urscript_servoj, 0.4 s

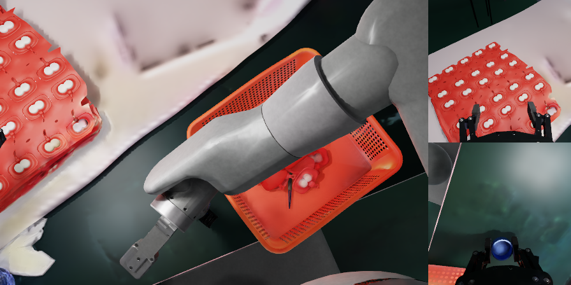R joints 100 -5 -123 -98 64 50 25, 267 70 29, 1 0 -100, 88 47 0, 30. L joints 6 61 -19 -123 -74 59 10, 465 324 268, 80 -19 -57, -26 -96 -4, 71. Camera 179 68 989, 19 -8 -98, -38 -92 0
servoj([1.7417, -0.0841, -2.1532, -1.7105, 1.1172, 0.8695, 0.4413]) # right
rq_move(146) # right
servoj([0.1107, 1.0624, -0.3288, -2.1522, -1.2989, 1.0257, 0.1781]) # left
rq_move(0) # left

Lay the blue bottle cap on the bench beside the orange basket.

servoj([1.7104, -0.0859, -2.1608, -1.6937, 1.1061, 0.8664, 0.4355]) # right
rq_move(255) # right
